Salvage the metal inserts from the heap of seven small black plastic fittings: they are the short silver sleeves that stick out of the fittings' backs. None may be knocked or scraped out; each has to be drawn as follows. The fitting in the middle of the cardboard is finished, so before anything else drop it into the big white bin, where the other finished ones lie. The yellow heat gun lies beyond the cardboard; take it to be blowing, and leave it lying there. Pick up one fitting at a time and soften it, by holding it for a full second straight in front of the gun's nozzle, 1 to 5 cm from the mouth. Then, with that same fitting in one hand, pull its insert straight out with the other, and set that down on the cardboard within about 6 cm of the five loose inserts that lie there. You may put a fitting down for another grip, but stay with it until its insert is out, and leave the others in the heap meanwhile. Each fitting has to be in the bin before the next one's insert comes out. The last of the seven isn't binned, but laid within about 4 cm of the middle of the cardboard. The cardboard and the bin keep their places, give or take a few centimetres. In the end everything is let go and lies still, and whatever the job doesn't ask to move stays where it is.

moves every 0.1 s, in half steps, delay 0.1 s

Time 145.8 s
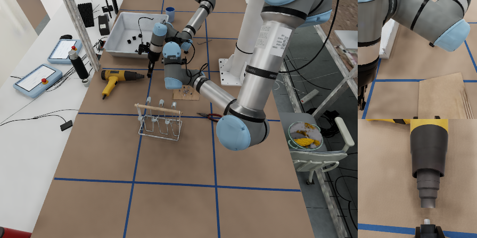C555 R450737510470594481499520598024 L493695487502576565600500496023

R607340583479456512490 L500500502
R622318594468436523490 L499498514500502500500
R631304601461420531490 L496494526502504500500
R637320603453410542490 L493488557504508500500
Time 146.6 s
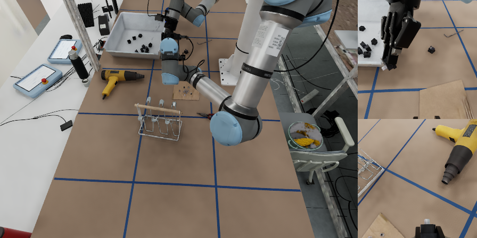C555 R477701530471575440443537574024 L492693496506575566600500492023

R603470574447426583490 L488468644514522497500
R573480552447434587490 L488468644514522499500
R547490536445442589490 L488468642514520499500
R528494522454456578490 L490474621512518499500
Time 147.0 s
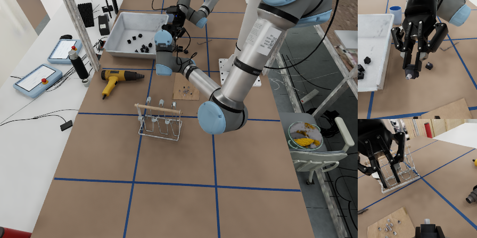C555 R489696538474549417413525543024 L490689512512571570599500483023

R517496515461466565490 L492478599510514499500
R511496507474480546490 L496484569508510499500
R506498505482488530490 L500490544506506499500
R504500504489494515490 L500494524
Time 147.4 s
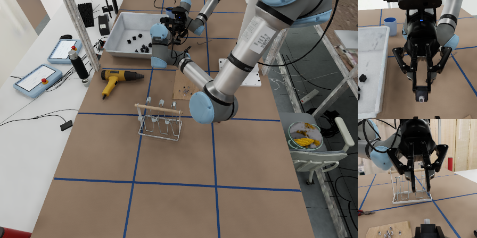C555 R492695540477527407403505526024 L489687525516568572597500477023

R504500502495496508490 L503498514
L503500508
L502500504
hold
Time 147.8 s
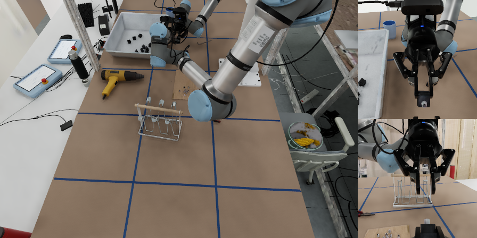C555 R492695541477523405403500523024 L489686527517567573597500477023

hold
hold
hold
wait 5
L502504504
